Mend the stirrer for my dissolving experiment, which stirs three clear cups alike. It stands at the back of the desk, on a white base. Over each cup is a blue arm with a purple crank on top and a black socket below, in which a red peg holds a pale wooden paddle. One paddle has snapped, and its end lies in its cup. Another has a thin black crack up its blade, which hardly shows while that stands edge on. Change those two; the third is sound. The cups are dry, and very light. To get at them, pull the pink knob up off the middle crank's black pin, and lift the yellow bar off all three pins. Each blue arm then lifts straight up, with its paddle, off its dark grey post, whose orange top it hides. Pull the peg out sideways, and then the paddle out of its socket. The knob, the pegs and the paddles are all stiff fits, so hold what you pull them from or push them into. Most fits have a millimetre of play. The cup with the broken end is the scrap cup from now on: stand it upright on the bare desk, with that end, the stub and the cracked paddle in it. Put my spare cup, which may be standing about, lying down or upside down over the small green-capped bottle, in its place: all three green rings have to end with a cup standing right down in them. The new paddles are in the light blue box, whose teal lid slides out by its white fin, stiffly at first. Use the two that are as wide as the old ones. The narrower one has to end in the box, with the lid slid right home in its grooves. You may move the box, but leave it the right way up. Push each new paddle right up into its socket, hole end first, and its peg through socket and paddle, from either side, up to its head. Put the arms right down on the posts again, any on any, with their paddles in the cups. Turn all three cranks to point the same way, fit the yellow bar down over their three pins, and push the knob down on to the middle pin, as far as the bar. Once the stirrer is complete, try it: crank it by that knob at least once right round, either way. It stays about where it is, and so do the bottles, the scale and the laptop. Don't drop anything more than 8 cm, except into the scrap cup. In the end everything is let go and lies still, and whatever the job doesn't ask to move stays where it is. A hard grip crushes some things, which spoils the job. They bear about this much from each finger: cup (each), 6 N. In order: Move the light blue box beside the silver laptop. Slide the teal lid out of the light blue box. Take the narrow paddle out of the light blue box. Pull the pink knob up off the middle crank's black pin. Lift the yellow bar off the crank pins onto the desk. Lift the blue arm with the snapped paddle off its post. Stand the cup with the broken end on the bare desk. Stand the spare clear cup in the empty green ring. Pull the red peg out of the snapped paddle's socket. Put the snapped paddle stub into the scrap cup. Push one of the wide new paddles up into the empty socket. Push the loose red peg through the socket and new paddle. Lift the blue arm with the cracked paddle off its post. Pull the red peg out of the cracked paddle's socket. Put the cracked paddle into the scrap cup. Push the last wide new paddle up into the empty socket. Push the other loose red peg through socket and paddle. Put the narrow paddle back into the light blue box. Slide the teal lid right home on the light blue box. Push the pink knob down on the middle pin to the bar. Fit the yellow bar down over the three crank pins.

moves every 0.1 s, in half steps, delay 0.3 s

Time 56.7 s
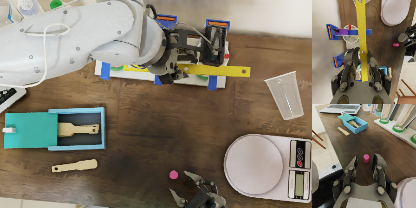C581 R514740242429531563566497575045e613668177 L519702299548588499489505401020e416630271

L513546455502496506490
L516556439500498506490
L508536458e508532496
L498542468498500502490e500538494
L494556474498496502490
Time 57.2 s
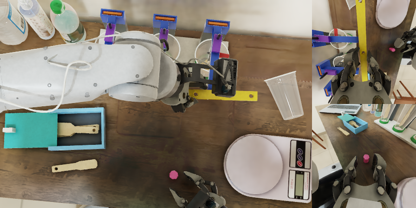C581 R514740242429531563566497575045e613668177 L524711287545589502492506401020e419635271

L490570467498494504490
L493546476
L483544485496498502490
L472554500498494500490
L460570502496492502490
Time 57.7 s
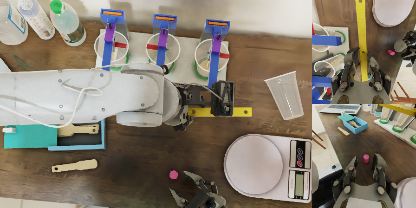C581 R514740242429531563566497575045e613668177 L522724280542591502494505400020e419643270

L472548498e481532485
L470542506498496500490e477530483
L467546514496494496490
L461550516496494498490
L469538510
